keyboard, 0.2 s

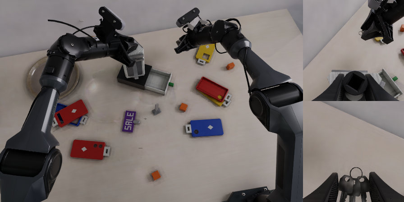R 118 679 528, -40 78 48, 76 0 65, 35. L -66 554 418, 61 59 53, 66 1 -75, 24. Camera 764, 0 92 38, 100 0 0

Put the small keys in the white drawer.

R> a19 r3 s22 q5 x35 L> x24
